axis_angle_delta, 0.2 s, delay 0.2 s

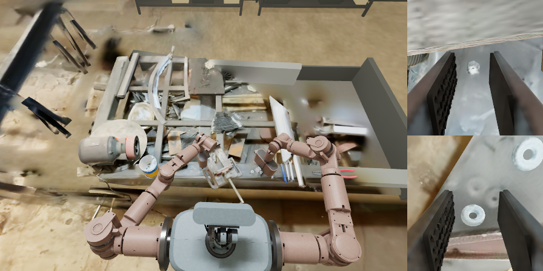R 478 -284 12, 0 1 -100, 82 57 0, 32. L 525 98 12, 0 1 -100, -94 -35 0, 23. Camera -89 38 1318, 54 3 -84, 4 -100 -1

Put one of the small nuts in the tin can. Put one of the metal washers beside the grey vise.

right position: 0.1 -0.1 0.0; rotation: -0.98 -0.10 0.17 0.5; gripper: 1.2
left position: 0.1 -0.1 0.0; rotation: -0.48 -0.87 -0.10 0.3; gripper: 0.2
